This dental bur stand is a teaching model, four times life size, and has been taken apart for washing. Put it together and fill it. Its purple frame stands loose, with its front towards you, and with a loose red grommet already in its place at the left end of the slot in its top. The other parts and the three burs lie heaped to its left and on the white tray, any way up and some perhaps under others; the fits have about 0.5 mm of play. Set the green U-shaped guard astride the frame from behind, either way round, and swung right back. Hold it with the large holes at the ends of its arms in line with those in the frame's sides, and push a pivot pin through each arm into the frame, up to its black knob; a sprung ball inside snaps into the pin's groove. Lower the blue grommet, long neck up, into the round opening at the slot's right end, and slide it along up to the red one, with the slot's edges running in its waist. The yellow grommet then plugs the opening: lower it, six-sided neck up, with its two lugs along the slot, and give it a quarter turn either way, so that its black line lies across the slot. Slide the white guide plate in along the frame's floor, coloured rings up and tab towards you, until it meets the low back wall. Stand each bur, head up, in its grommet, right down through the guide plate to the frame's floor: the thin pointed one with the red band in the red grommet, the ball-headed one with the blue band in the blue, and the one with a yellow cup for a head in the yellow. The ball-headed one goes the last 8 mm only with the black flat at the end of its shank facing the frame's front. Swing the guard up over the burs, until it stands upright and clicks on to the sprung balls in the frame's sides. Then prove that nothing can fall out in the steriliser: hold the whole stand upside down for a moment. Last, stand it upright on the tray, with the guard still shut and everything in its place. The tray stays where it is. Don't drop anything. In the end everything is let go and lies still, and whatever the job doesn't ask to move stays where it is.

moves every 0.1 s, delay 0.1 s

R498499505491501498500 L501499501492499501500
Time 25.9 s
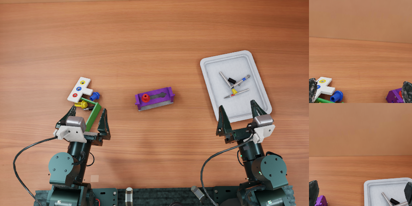C571 R551671308480497598597511520087 L449678307514507599599490487087

R495499511483501497500 L502499501485498502500
R492492517473502495500 L502490502476497503500
R492482521469503494500 L501477503475495504500
R492477524468505494500 L500473505472493504500
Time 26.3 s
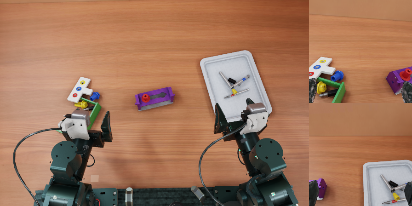C571 R549675311481526595598509518087 L451683306513534593599490489087

R491476527468505495500 L500474505472492504500
R491478527469506495500 L500475507473492504500
R491478528469506496500 L500476508474492503500
R491479526474506497500 L502477508478493502500
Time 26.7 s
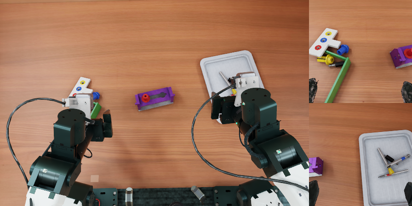C571 R547673317490569572599503511087 L451680305505571571600495498087

R490480525479505498500 L503479509482494501500
R492482519486504499500 L504482508488496501500
R493485517490503500500 L503483508493497500500
R495489511496502501500 L503485507
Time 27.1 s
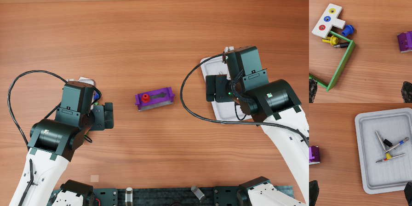C571 R545671323498587549600498507087 L451679306499588548600499504087

R495491508 L502487507
R496492505501501503500 L502489505
R497492504501501503500 L502490505
R497493504 L502490505
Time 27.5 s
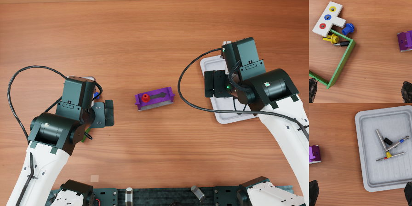C571 R544670324499589546600498506087 L452678306498589546600499504087

R497494504 L502490505
R498495504 L501492504
R499497502 L501495502
L500498501
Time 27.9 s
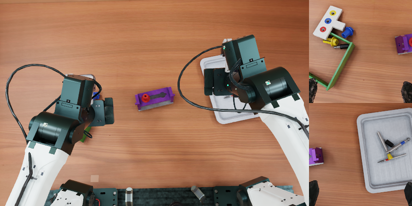C571 R543668325497588547600500506087 L452676308499588548600498505087

hold
hold
hold
L498502507496492499460
L495505515492485498460
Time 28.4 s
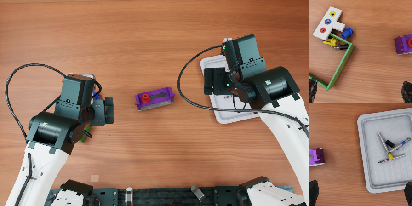C571 R543668325497588547600500506087 L452675308499588548600498506076

L492511526488474496470
L489516532486466495489
L485522536485459496495
L483526537486456497500
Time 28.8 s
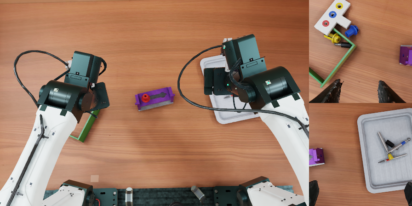C571 R543668325497588547600500506087 L451680316491594532596499529037

L481532535487455499500
L480536534488454501500
L479540530489455503500
L478543527490456505500
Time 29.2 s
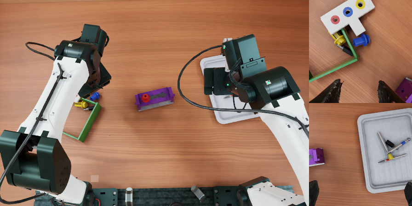C571 R543668325497588547600500506087 L446691329482598508575508566037

L478542520491461506500
L479540516492465507500
L483531510494472507500
L486524506496478506500
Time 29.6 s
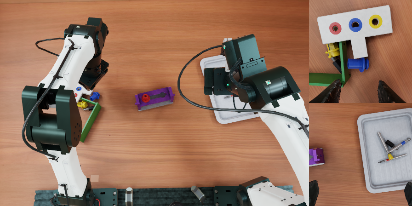C571 R543668325497588547600500506087 L440705336477597489545520587037

L489513502498486504500
L491507500499491503500
L493504499499495502500
L494504498499497502500
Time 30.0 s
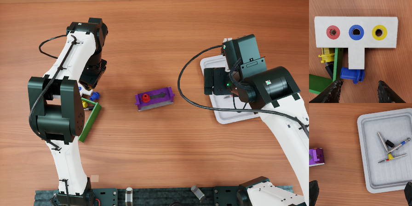C571 R543668325497588547600500506087 L439709338476596485532523592037

L494504497498498501500
L494505497498498501500
L495504497
L497503497
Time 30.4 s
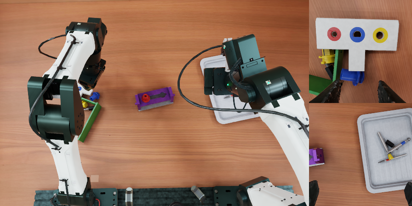C571 R543668325497588547600500506087 L438709337476596484530523593037

L499502498
L499501498
L500501498
L500501498
L500501498
L500501498
L500501498
L500501498
L500501498
L500501498
L500501498
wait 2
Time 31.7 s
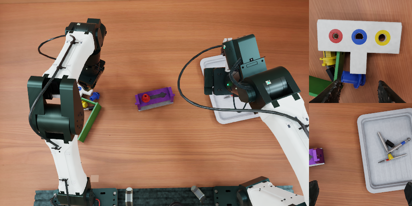C571 R543668325497588547600500506087 L437709337475595483529524593037

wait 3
L499506499
L497512498500501498500
L497514498
L497512500
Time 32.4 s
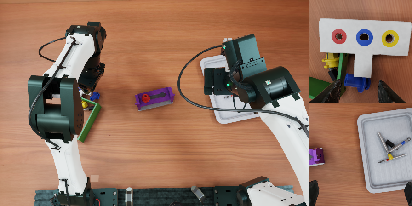C571 R543668325497588547600500506087 L436712335475595481528526592037

L499510501
L500509502
L500508502
L500508502
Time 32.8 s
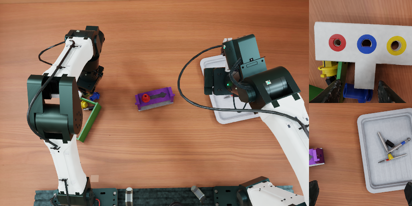C571 R543668325497588547600500506087 L435716334476595481528526592037

L500506502
L500507503
L500508503
L500507503
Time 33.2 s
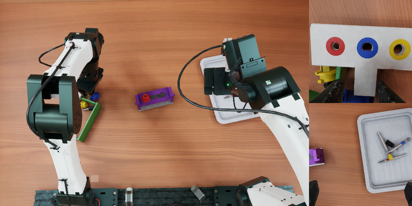C571 R543668325497588547600500506087 L434718334476595481528526592037

L501505502
L502503503
L502503503
L502503504
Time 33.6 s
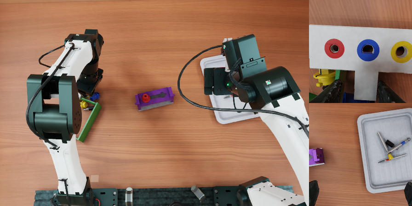C571 R543668325497588547600500506087 L434718333476595481528526592037

L502503504
L502502503
L502501502
L501501501
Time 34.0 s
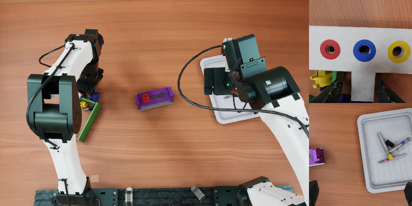C571 R543668325497588547600500506087 L434719334476595481530525592037

L501500502
hold
hold
hold
L500499501500500500464
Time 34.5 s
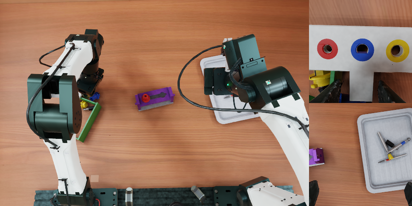C571 R543668325497588547600500506087 L435719334477596482530525592037

L500499500500500500464
L500499501500499500480
L500499501500500500480
L500499501500500500480
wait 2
L500499502
L500499502
L500499502
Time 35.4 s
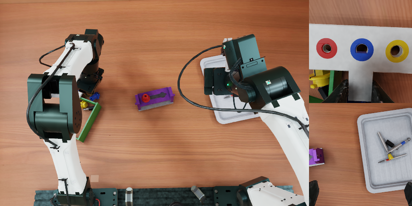C571 R543668325497588547600500506087 L435719334477596482530525592021

hold
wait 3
R515506498502500500500 L500496501
R529511496503500500500 L500492501
R544520488504499500500 L500480500
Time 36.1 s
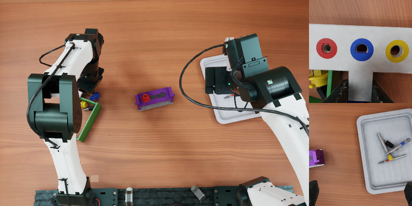C571 R545669326497588548600501504087 L435719335477596482530524592021

R548525480504497499500 L500470498
R544527476505495498500 L504461497502501500490
R538528475505493498500 L508454496504503500490
R526525478504492498500 L521452488507508499490
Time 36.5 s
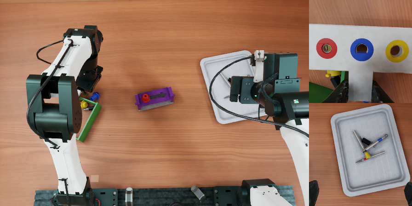C571 R564675321500585553600501498087 L435713333477595477530529591021

R516521482503492498500 L533452482510512499490
R504514489502492498500 L545460471509516499490
R499509493501494499500 L548471463506518499490
R496506496501496500500 L548481462505518499490
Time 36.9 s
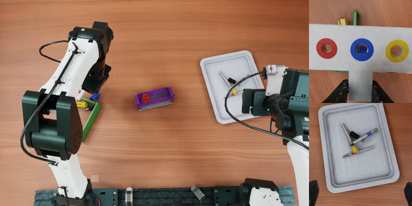C571 R570680317499583556600499502087 L446700328476596489542521588021

R497506496 L547485463505518499490
R498506496 L548489465506519498490
R498506496 L548492466507519498490
R498505497 L548498466507519497490
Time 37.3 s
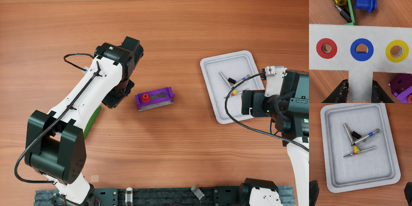C571 R570680317498582557600500504087 L463696318476597498563517576022

R499503498 L548502467507520497490
L546509468507521497490
L545514469507521497490
L540521472506522497490
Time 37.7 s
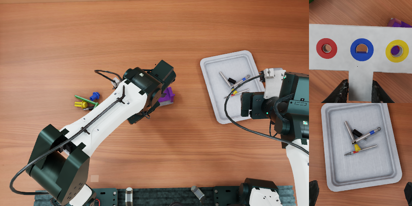C571 R570681316498582557600500505087 L484700308483598513583508556022

L537526475506523498490
L530533482506523499490
L525539488505522500490
L510540496502517503490
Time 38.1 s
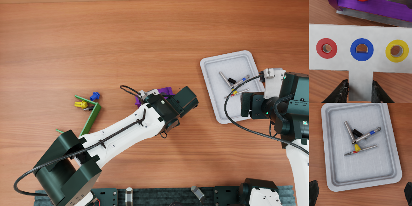C571 R570681316497582557600500505087 L499708304494597523593497538022

L500538501500513504490
L493529505500509504490
L490523506500506504490
L488515502499503504490
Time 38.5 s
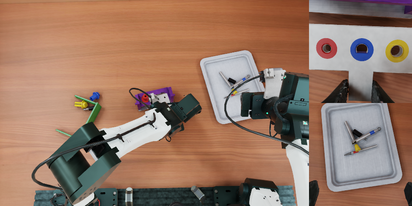C571 R570681316497582557600500505087 L503718306497597525597496526022

L490510498499502503490
L492506496
L492505496
L492505495
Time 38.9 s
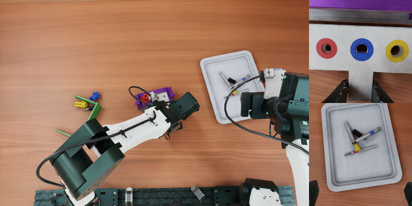C571 R570681316497582557600500505087 L502720308496597525597497524022

L492505495
L494503496
L497501499
hold
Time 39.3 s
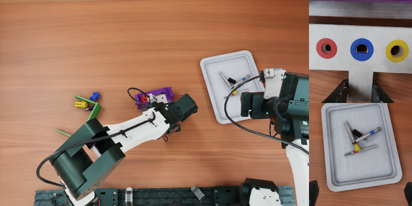C571 R570681316497582557600500505087 L500722306495597524597499524022

L500498501
L499498501
L500498501
L500498501
L500498501
L500498501
L500498501
L501498501
L501498501
L501498500
L501498500
L501498500
hold
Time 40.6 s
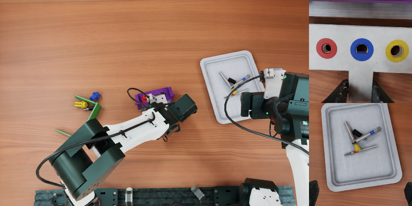C571 R570681316498582557600500505087 L500722306495597524597499524022

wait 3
L501501503
L501502505498499500490
L501503508
L502502507
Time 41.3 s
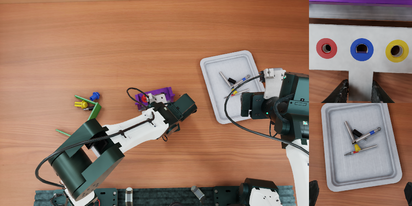C571 R570681316498582557600500505087 L499722307494597524597499525022

L505502505
L506502503
L506503503
L506503503
L506503503
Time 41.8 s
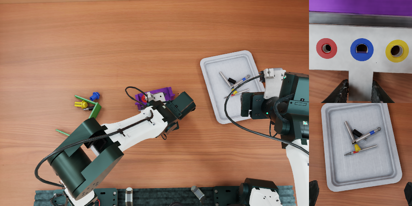C571 R570681316498582557600500505087 L499721308495597525597499525022

L504503501
L501504499
L500502499
hold
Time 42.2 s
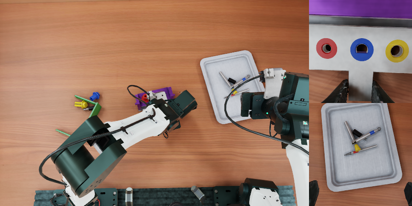C571 R570681316498582557600500505087 L500722309495597524597499525022

hold
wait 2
L501502503
L501503506501500500490
L500504507
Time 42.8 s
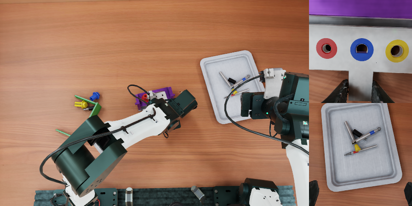C571 R570681316498582557600500505087 L500722309495597523597499525022

L499505508
L498505510
L497506511
L497506511
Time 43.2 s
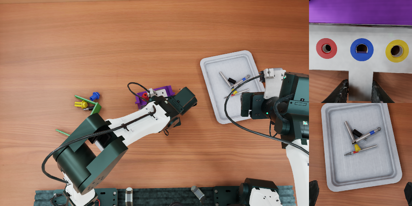C571 R570681316498582557600500505087 L500722311495597524597499525022

L496506511
L495506512
L494506512
L494506512
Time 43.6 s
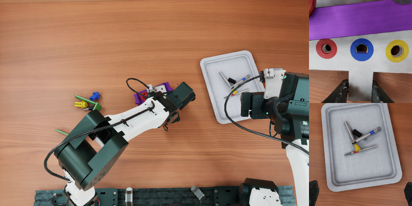C571 R570681316498582557600500505087 L499722315495597524597499524021

L494506511
L495506508
L496506507
L496506507
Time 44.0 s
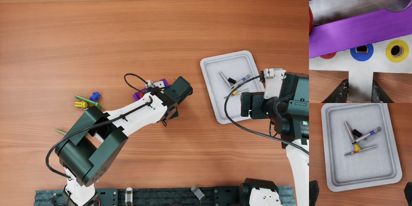C571 R570681316498582557600500505087 L499722318495597524597499524021

L496506507
L496506506
L496506505
L496506504
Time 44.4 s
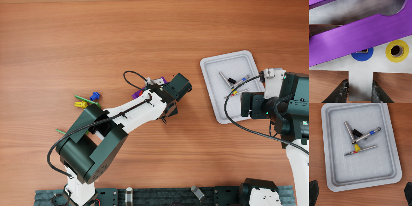C571 R570681316498582557600500505087 L498722320495597525597498524021

L496506503
L497506502
L497506501
L497506500
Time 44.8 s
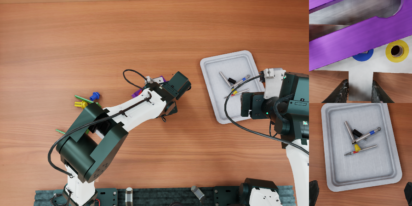C571 R570681316498582557600500505087 L498722322495597525597498524021

L497506500
L497506500
L497506500
L497506500
L497506500
L497506500
L497506500
L499503499
L501500497
L503498496500496500490
L506497494500492500490
L509497491500485500490
L511496491501481500490
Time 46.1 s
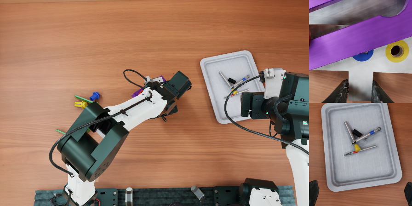C571 R570681316498582557600500505087 L498722321494597523596500527021

L509497493502484500490
L508496494502484500490
L506496495502483500490
L508496495502483500490
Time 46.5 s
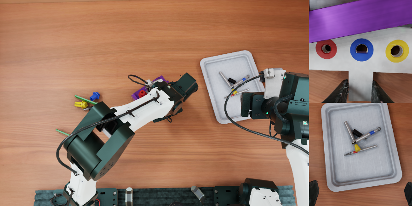C571 R570681316498582557600500505087 L501722319491597521591500541021

L508496494502482500490
L508496494502482500490
L506496496503487500490
L505496498504491500490
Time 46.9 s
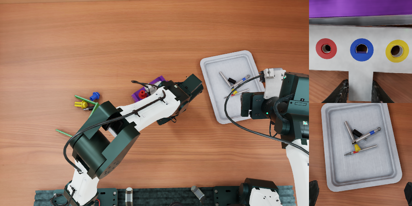C571 R570681316498582557600500505087 L502722317488598518584501555021

L503495499503495500490
L502495500503497501490
L502495500503498501490
L502496500503499501490
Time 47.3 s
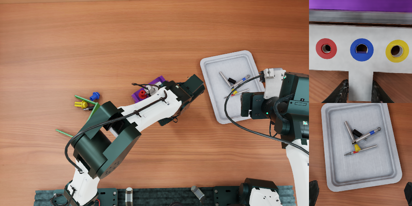C571 R570681316498582557600500505087 L503722317487598518581500559021

L501497499
L501497500
L500497500
L500498500
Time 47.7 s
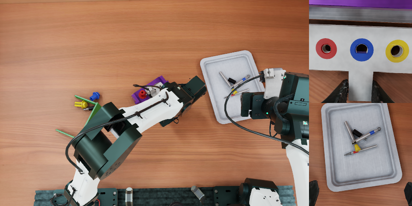C571 R570681316498582557600500505087 L503721317486597519580500559022

L500498500
L500498500
L500498500
L500498500
L500498500
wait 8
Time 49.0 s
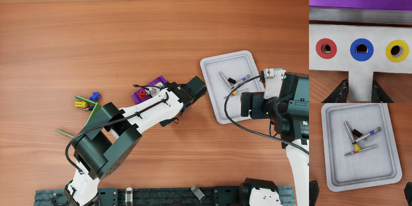C571 R570681316498582557600500505087 L503721317486597520580500559022

hold
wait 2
L497502503
L494503507499501499490
L493504508
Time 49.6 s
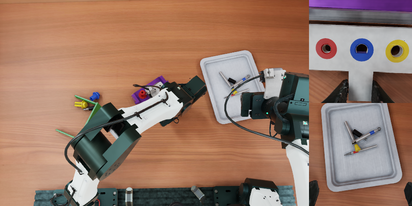C571 R570681316498582557600500505087 L503721317486597520581499559022

L492505508
L493505508
L494506507
L493506509
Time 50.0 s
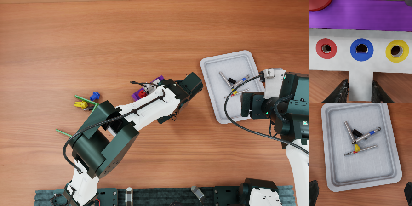C571 R570681316498582557600500505087 L501721319486597520581499559022

L493507510
L492507511
L492507512
L492506512
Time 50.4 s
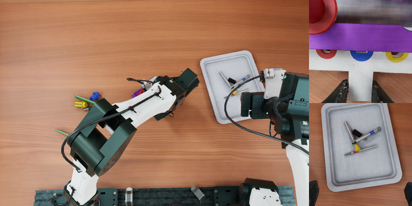C571 R570681316498582557600500505087 L499721322487597520581499559022

L492506513
L493506512
L494506513
L495506514
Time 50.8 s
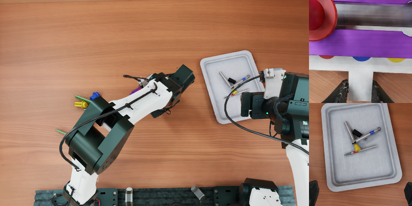C571 R570681316498582557600500505087 L497721324487597519581499558022

L495506514
L496506514
L496506514
L497506513
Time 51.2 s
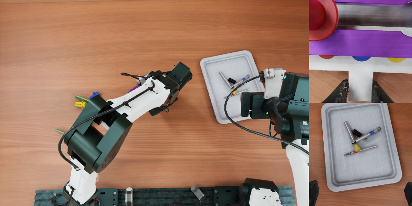C571 R570681316498582557600500505087 L496721325488597519581499558022

L498507512
L499508510
L499508509
L499508509
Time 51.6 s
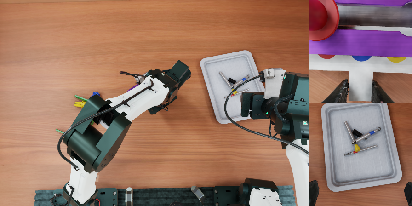C571 R570681316498582557600500505087 L495720326488597519581499558022

L499508508
L499508507
L499506504
L500503502
